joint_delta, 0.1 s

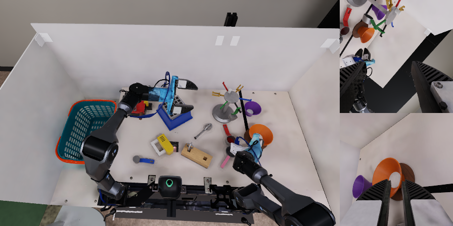R joints 25 62 -19 -66 60 -8, 221 -392 259, 49 -64 -59, -77 1 -64, 19. L joints -18 101 -85 -78 62 -32, 359 -47 450, 15 -95 -27, 62 -12 78, 74. Camera -89 29 1077, 50 3 -86, 4 -100 -1

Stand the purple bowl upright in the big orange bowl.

R419484455494360510505 L500500500500500500501
